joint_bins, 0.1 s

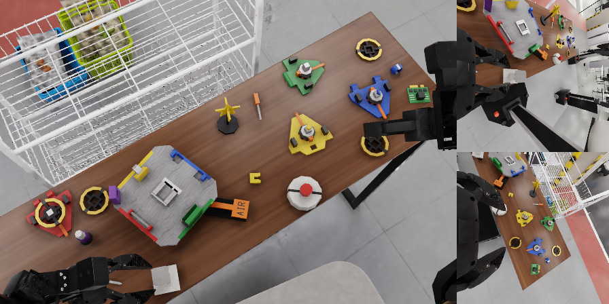R joints 42 -56 -48 -124 -141 59 -65, 321 -410 224, 42 6 -90, -32 -92 -21, 98. L joints -46 66 -75 -105 23 0 -60, 319 137 112, -23 -67 -71, -94 33 0, 42. Camera 152 51 1089, 31 -18 -93, -51 -86 0

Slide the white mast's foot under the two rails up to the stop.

128 128 128 128 128 128 128 255 130 126 127 129 127 128 131 110
